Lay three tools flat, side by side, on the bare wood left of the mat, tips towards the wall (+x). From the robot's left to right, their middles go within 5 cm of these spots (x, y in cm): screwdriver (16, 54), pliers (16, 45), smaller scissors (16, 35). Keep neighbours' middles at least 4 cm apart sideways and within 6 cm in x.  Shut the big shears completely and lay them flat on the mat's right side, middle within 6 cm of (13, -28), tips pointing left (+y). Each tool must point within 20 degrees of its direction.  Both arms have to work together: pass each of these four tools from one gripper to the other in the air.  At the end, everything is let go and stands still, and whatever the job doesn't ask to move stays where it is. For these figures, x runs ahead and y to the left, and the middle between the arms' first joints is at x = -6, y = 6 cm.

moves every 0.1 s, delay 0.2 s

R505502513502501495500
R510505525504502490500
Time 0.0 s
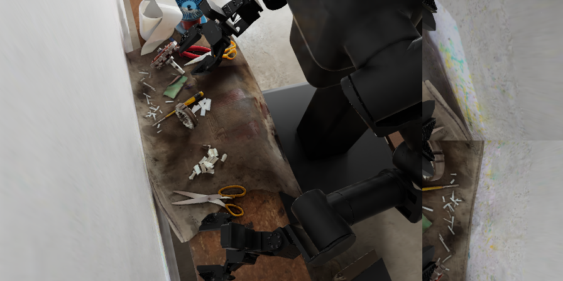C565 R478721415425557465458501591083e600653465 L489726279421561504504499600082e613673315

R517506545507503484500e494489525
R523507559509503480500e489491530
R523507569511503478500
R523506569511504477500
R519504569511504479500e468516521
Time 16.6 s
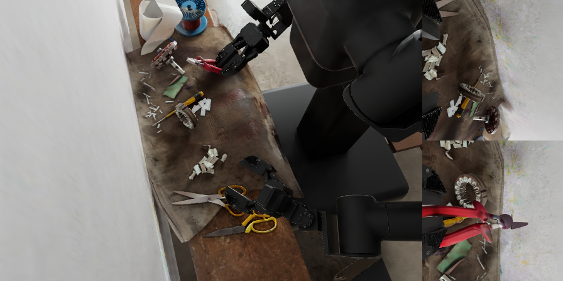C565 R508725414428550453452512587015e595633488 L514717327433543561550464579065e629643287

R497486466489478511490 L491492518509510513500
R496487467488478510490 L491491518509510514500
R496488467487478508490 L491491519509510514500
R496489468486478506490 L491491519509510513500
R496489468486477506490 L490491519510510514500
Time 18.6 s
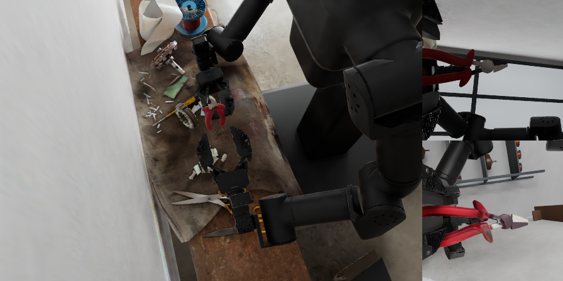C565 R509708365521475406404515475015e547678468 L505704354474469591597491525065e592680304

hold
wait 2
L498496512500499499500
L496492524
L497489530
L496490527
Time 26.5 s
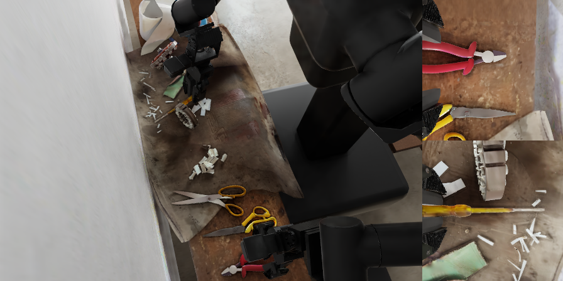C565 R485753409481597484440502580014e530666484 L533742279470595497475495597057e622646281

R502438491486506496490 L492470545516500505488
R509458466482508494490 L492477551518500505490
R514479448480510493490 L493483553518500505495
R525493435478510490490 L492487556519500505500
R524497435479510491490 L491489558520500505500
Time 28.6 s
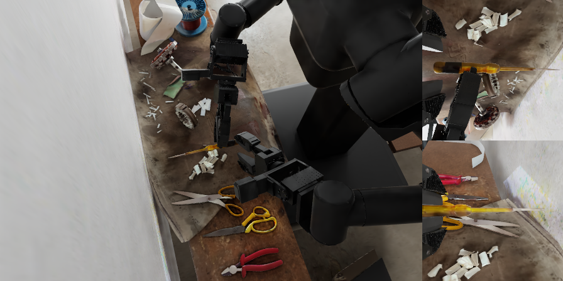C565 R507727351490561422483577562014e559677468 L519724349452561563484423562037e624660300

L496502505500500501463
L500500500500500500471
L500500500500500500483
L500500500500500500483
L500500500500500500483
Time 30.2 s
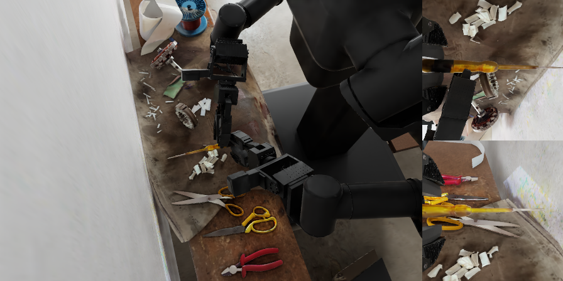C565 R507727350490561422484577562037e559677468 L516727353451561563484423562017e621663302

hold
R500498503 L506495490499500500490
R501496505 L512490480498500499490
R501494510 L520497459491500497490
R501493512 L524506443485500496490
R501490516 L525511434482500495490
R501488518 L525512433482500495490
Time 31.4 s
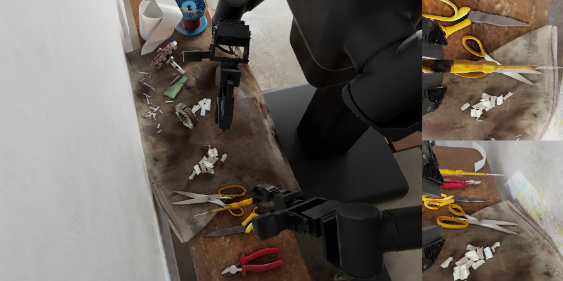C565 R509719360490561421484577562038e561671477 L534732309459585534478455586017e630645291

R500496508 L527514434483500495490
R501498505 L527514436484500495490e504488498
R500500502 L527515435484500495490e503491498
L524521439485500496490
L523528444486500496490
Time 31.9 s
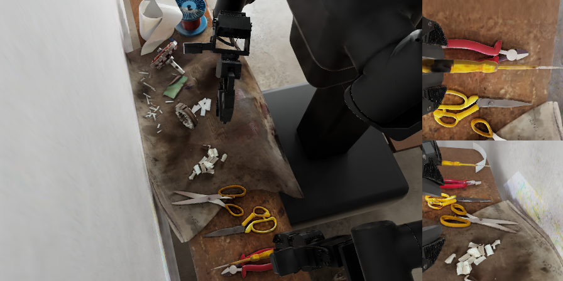C565 R509716364490561422484577562038e562669480 L547740276467594508476484596017e632638288

L515536470492500497490
L506539492
L499531503
L499522501
L498511500500500500520
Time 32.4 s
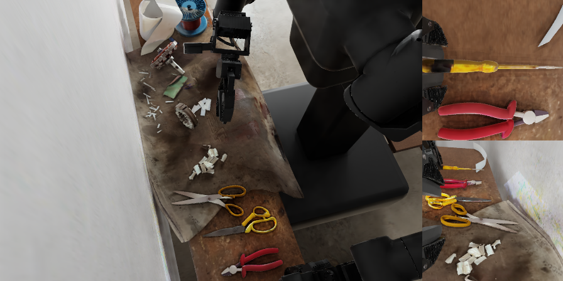C565 R509716364490561422484577562038e562669480 L555755258472596493475500597017e630639286

L498504500500500500520
L498500500500501500518
L500500500500500500509
hold
hold
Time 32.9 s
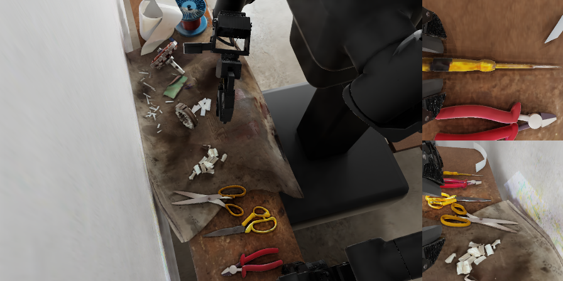C565 R509716364490561422484577562038e562669480 L554759258472596493475500597034e629642285

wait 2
L500488500
L500476500
L493462510500503500511
L488454521500505500511
L476470539500509501517e503501504
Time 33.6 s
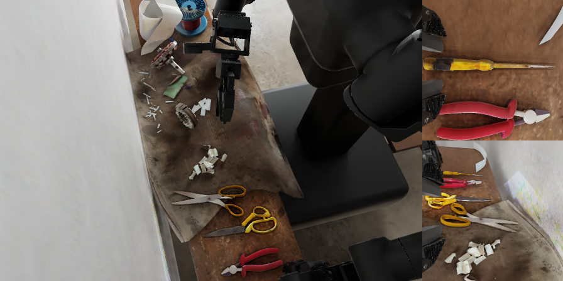C565 R509716364490561422484577562038e562669480 L554753259472596493476500597037e630640286

L471491550499512501512e493515501
L466502560501513502515
L465504561501514501510
L465504560501514501514
L463504561501514502510
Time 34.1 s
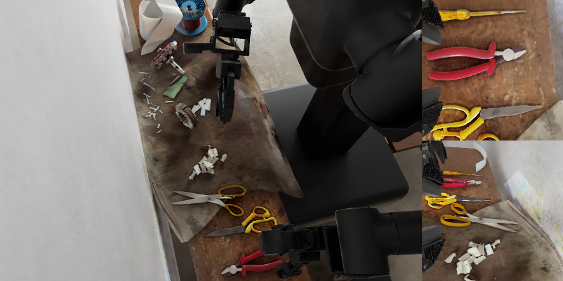C565 R509716364490561422484577562038e562669480 L541745283471596498495501600059e626644285

L464504561501513501514
L464503562501513501510e461543507
L462508558501513502513
L463513553501512502509
L474519533501507501506
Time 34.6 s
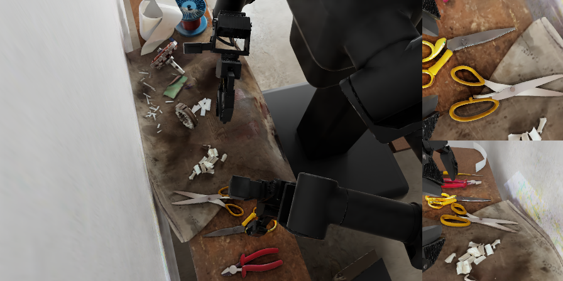C565 R509716364490561422484577562038e562669480 L526747309471595504515500599074e613659285

L483521517501503501500
L493515503
L498505502
hold
hold
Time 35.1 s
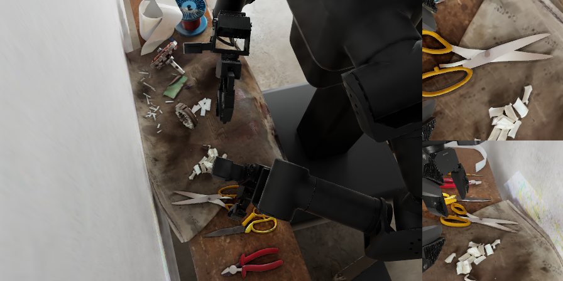C565 R509716364490561422484577562038e562669480 L517755321470595508523499597082e601668287

hold
L495511502
L491523503500499500500
L492526504
L493523503
L497508501500500500490
L501495500500500500490
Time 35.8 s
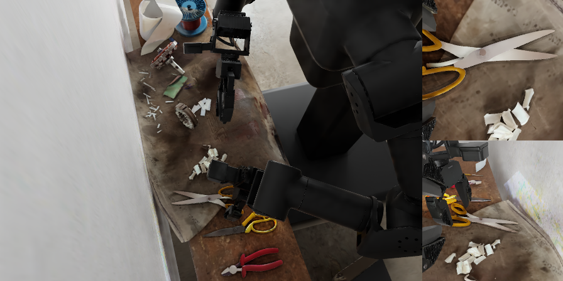C565 R509716364490561422484577562038e562669480 L514763322470595507522499597082e598670288

L502490500500500500479
L503493499500500500483
L503495499500500500476
L503497499500500500483
L502499499499500500460
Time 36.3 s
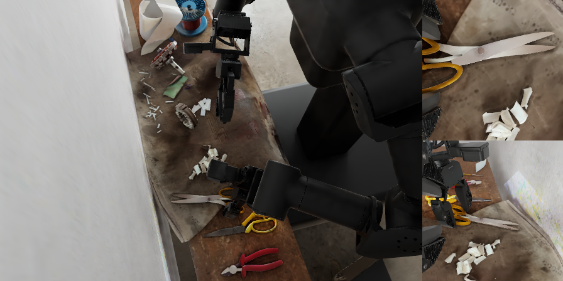C565 R509716364490561422484577562038e562669480 L514762322469595508523499597062e598671288

L501500499499500499460
L501500500500500499460
L501500500500500500460
hold
hold
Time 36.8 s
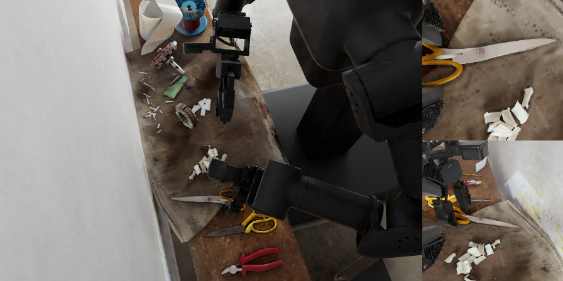C565 R509716364490561422484577562038e562669480 L514761322470595507523500597052e598670289

hold
hold
hold
R498498502496500502500 L500487501501500500490
R496496503493500505500 L500474501502500501490
R494496508489500508500 L494460509509503508460
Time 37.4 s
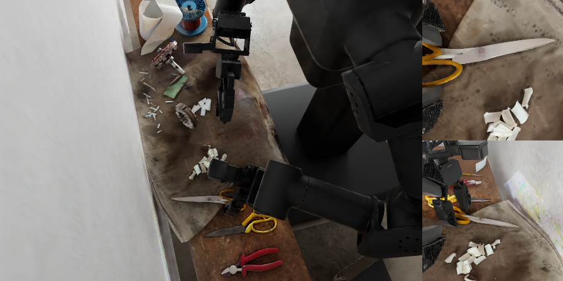C565 R509716364490560421483577561038e562668480 L515761322470595507523500597051e599669287

R493493509484499510500 L494454516516507513460
R492495512483499512500 L496460523519509515476
R491495512482499512500 L498469527519509515489
R492494512481499512500 L500476531519509515500
R490495512482500512500 L500479533519509515500
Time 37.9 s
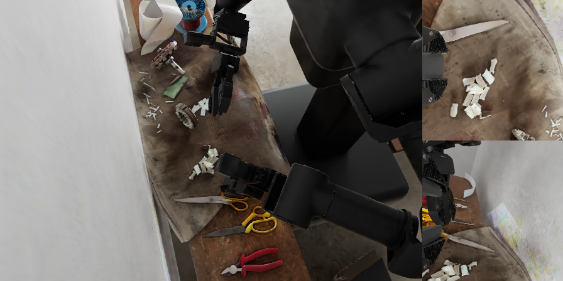C565 R504711367483534408466586538038e567663485 L511741330455583532534482592000e607658278

R491496511482500512500 L500481534519508515500
R491495510481499512500 L499481535520508515500
R489495510481499513500 L498481535521509515500
R488494510481500513500 L497481534520509516500
R488494509481500513500 L494479534520508516500
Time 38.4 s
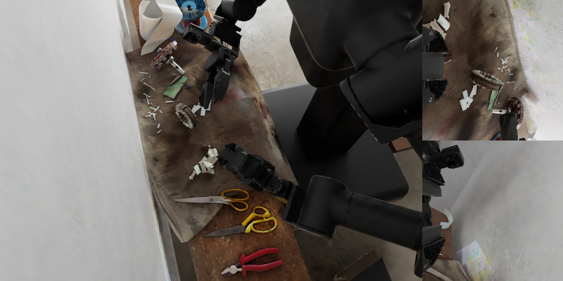C565 R500706372482495402445583506038e568665481 L510729349444550566556464575000e613653279

R488495509482499513500 L494478536520508516500
R488495509483499512500 L493478534520508516500
R488495508483500512500 L493479534520508515500
R491497505487500509500 L493484525515505512500
R493499503491500506500 L493488518510503509500
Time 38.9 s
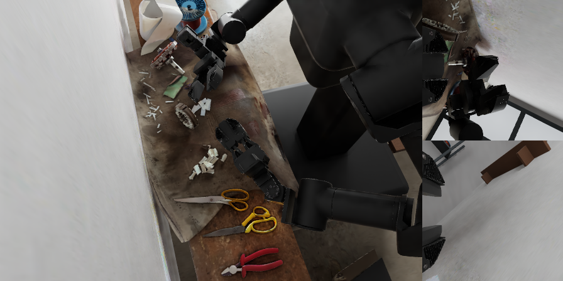C565 R495702378490459409427565479038e562675469 L509718366448507585577460550000e611665291

R496499502496500503500 L496494509505502504500
R498500499 L497497503
L499498500
L499499500e501501505
Le501501505
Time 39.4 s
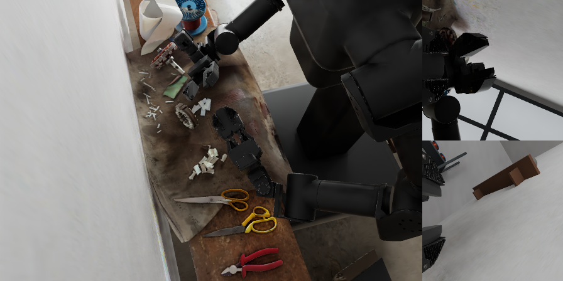C565 R492701379494449414422557472038e557679462 L507714373452491587583463541000e606673299

hold
hold
hold
L500503494497498497514
L500506488493496493506
L500510479488493488507
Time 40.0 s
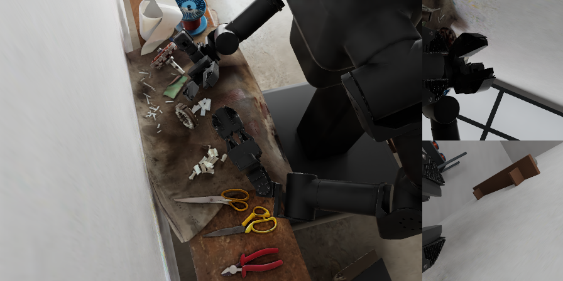C565 R493701379494449414422557472038e557679462 L507714372452492587582462542000e607672299

L501512473484491484500
L502512470483491482506
L502512470483491482505
L501512470483491482509
L502511470483491482507
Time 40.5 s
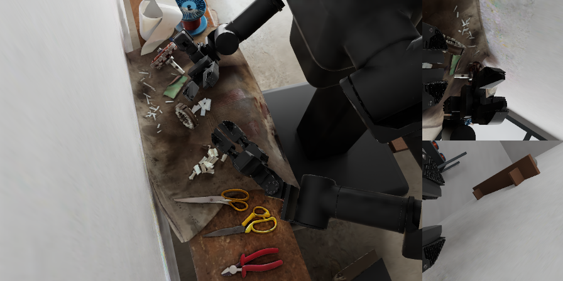C565 R493701379494449414422557472038e557680462 L506721360442526577564456564008e613661287

L501510469482491482510
L500511469482491482507
L498510469483491483509e488515505
L495509469483490483507e482528515
L493507469483490484509
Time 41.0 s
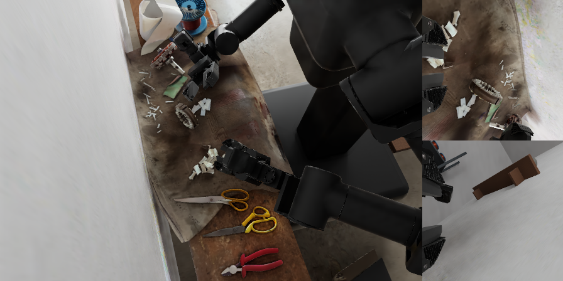C565 R493701379494449414422557472038e558680462 L508729344447568551535463586019e611656280

L492506470483491484507
L492508470484490484510
L491507472485490484507e448531521
L490519475486490485508e452512496
L493534473485491483506e453503487
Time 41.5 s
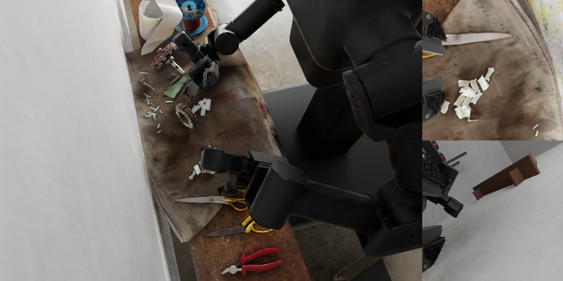C565 R493701379494449414422557472038e558680462 L508735327467593517510485598031e596673292

L494536486492496489500
L493531498498500497500
L496517501e496498496
L499505501e498496492
hold
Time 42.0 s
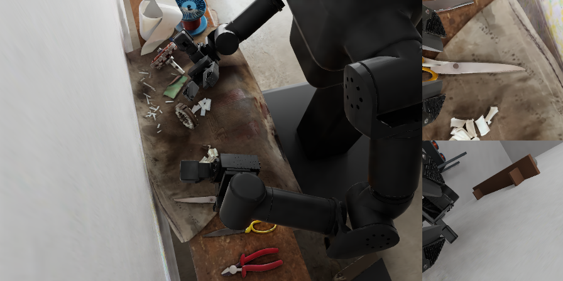C565 R493701379494449414422557472038e558680462 L505749319482598500499500600037e582676291

hold
hold
hold
L498512502
L497524504
L498527502
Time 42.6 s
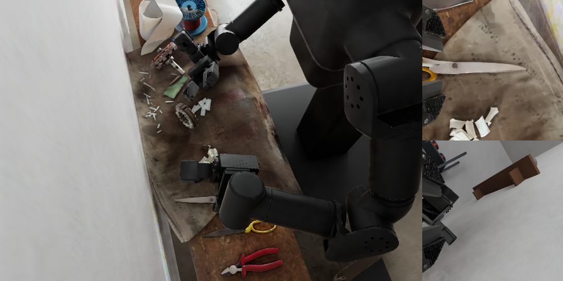C565 R493701379494449414422557472038e558680462 L504751320482598500500500600037e581675289

L497524501e492497493
L498513500500501500462e494496492
L500504498499501500462
L500500499499501500470
L500500500500500500481
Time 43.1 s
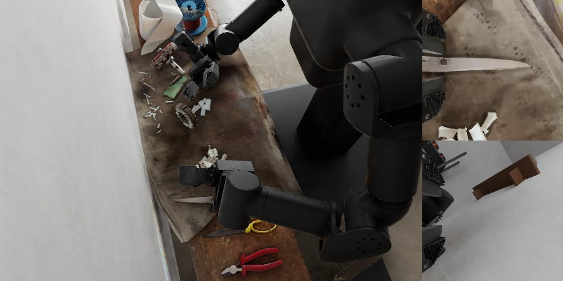C565 R493701379494449414422557472038e558680462 L503760320482598501500499600025e579675289

L500500500500500500481
L500500500500500500481
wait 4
L500487501
L499473502501501501490
L495460511511505508490
L495454516518508513490e524473465
Re495498507 L497457519518509515490e530469466
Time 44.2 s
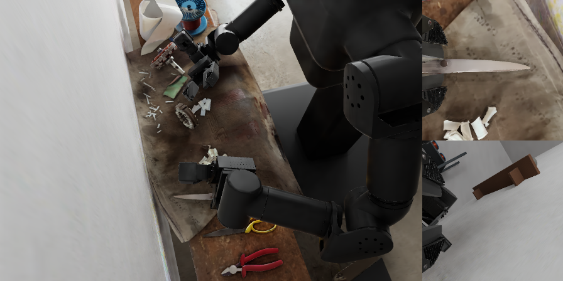C565 R493701379494449414422557472038e557679462 L503753322480598504502496600019e581674287

Re494498508 L498464526519509515490
R501502500 L501469531520510515490
L501472530520510515490
L502473532520510515490
L502473533520510514490
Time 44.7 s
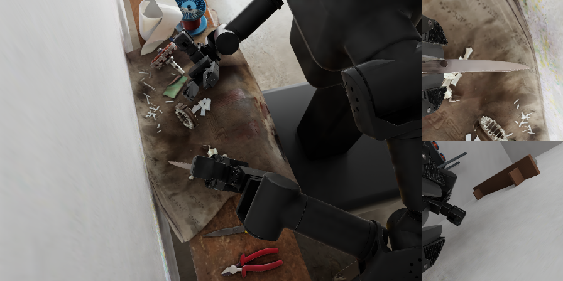C565 R493701379494449414422557472038e556679463 L500733336459581543524464590019e594661275

L502472534520510514490
L500473533521509515490
Re496498506 L501474534521509515490
Re495498506 L501474535521509514490
L500472534521509514490
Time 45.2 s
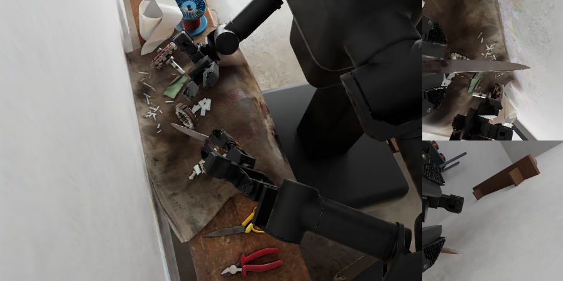C565 R492701379494449414422557472038e556679464 L499718353452545575552445566019e601657274

L498472533520509515490
L497478525516507512490
L498484519512505508490e494518520
L498492509505502504490e497510512
L498497504
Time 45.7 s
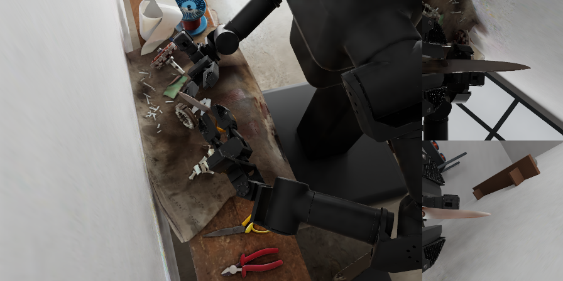C565 R492701379494449414422557472038e555679465 L499706368458507591573443538019e600666283

hold
L500498500
L500498500
L500498500
L500498500
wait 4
R499492489501503500500
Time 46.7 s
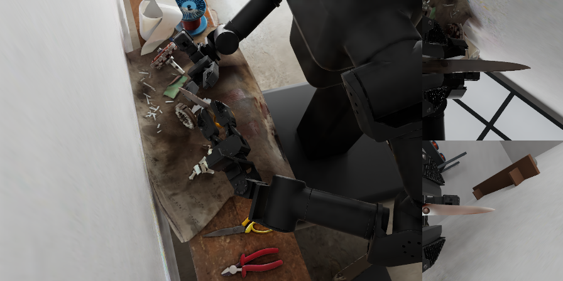C565 R492701379494449414422557472038e555679465 L499704370459504591574444536019e600668286

R498484478503506500500
R501480473502504500500
R501481475
R501489485499500501462
R502495494499500501462
R501499499500500500470
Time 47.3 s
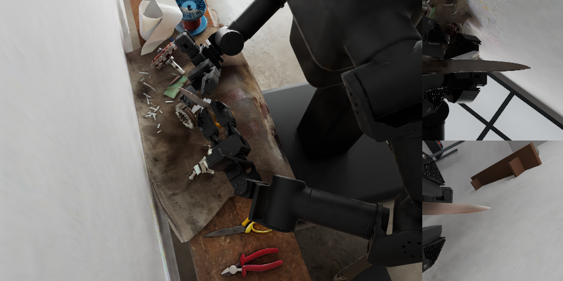C565 R491695369488452413421558479034e558678465 L499704370459504591574444536019e600668285

R500500500500500500484
R501500500500500500484
R501500500500500500484
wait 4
L500500501500500500522
L500500501500500500522
L500500500500500500520
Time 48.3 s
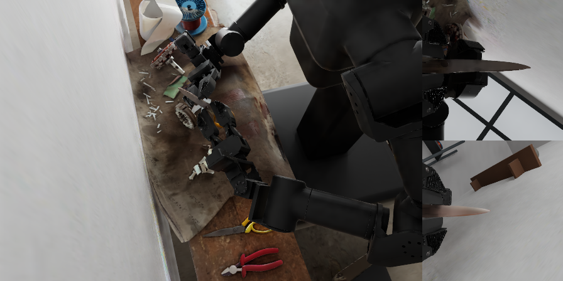C565 R491694369489451413421557479016e559678464 L499704370459504591574444536020e600668285

L499502499500500500510
L499502499
hold
hold
hold
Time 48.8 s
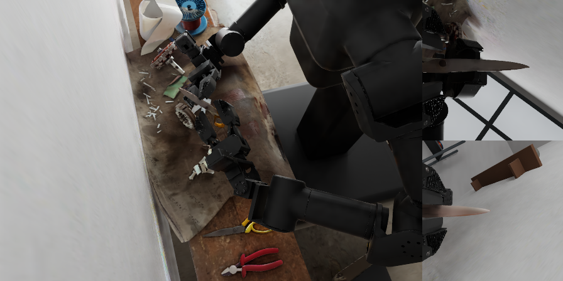C565 R492694369489452413421557479016e559678465 L499704370459503591575444535040e600668285

R501505511502499501490 L502501496
R503511522504499502490 L503500492
R503514531513497506490 L506500485
R504513532520494510490 L508500481
R502508534523492513490 L511500475500500499513
R503507532523492514490 L513500471500500499513
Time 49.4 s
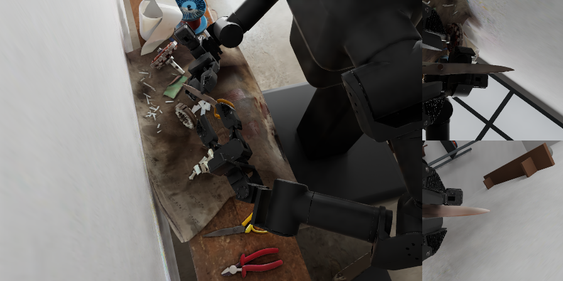C565 R493698377495462408418555482016e557674473 L500704366459503591575444535040e601666284

R503508532523493514490 L513500470500500500525
R504509532523493513490 L513501471500500500519
R504512532523492513490 L511501474499499499523
R504515533523492513490 L509501478499499499515
R504520534523492513490 L507499485500500500514
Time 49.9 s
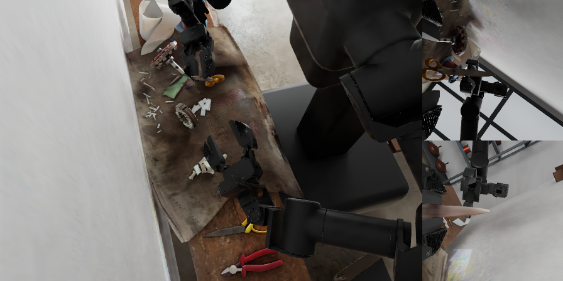C565 R494704393512504401409539490016e551658494 L506703353460503591575444535065e605659278

R504524535523492513490e492467519 L505500489500500500509
R504529536523492512490e494471515 L503500494500500500505
R503531536523493512490 L501500497
R503535537523493513490
R504538537523492513490
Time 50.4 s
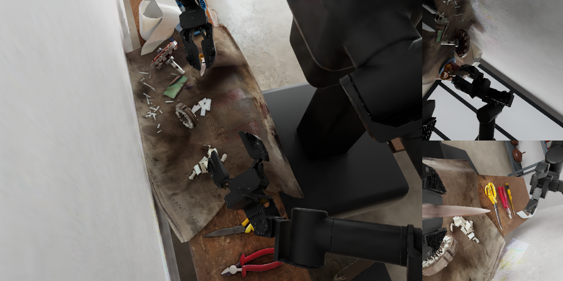C565 R496717411519547414403521490016e545641505 L509703347459504591575444536082e607655276

R505540537523492512490
R505539537523492512490
R505544534521493511490
R505550531519494510490
R505547517511496505490
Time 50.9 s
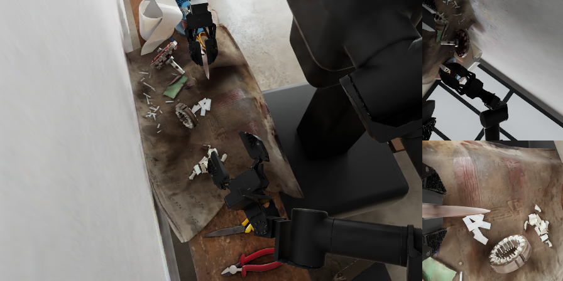C565 R497738430513581443402503482016e542632508 L509703347459504591575444535082e607655276

R502541505503498501490
R498530499
R498522501
R498511501501500501520
R499504502501500500520
